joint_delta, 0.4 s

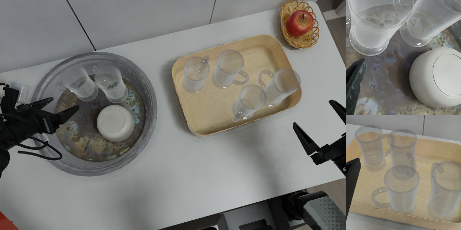R joints 0 46 -44 5 14 -1, 219 -294 286, 96 24 -14, 24 -97 0, 91. L joints 4 110 -96 38 -41 15, 432 250 170, 49 -64 -60, -55 -76 36, 91. Camera 166 31 839, 24 -7 -97, -27 -96 0

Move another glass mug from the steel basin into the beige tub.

R500500500500500500501 L501545452431517659501
